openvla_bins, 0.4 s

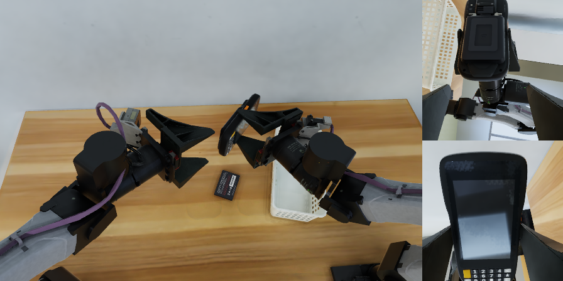R 66 -32 630, -57 -65 50, -8 65 75, 73. L -17 12 568, 72 -47 52, 13 -64 -76, 87. Camera 725, 4 -53 -85

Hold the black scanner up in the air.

128 128 128 128 128 128 96 128 128 128 128 128 128 255
